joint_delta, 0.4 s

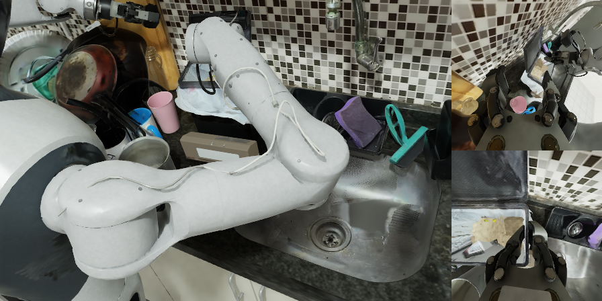R joints -8 -51 23 -103 -22 42 65, 551 -97 187, 65 23 -73, 31 -95 -3, 7. L joints 132 38 -133 -91 -45 -24 -21, 555 156 313, 50 -76 -41, -63 -65 42, 67. Camera -140 -598 731, 54 50 -68, 51 -83 -21

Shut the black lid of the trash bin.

R496502501497500496496535 L500500500500500500500499
